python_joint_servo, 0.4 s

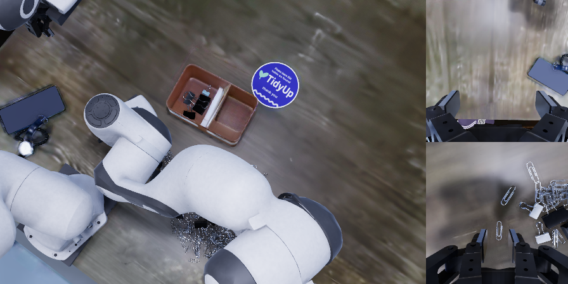R joints 40 40 32 -108 -31 139 64, 205 282 44, -1 0 -100, -32 -95 0, 26. L joints 10 -34 16 -145 11 111 63, 325 488 327, -2 2 -100, -100 -1 2, 85. Camera 156 -9 1252, 14 10 -99, 57 -82 0
right.servo_j([0.707, 0.690, 0.558, -1.888, -0.533, 2.422, 1.111])
right.gripper.move(0.026)
left.servo_j([0.180, -0.599, 0.273, -2.538, 0.189, 1.944, 1.104])
left.gripper.move(0.085)

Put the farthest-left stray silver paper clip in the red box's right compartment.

right.servo_j([0.725, 0.713, 0.537, -1.884, -0.545, 2.445, 1.147])
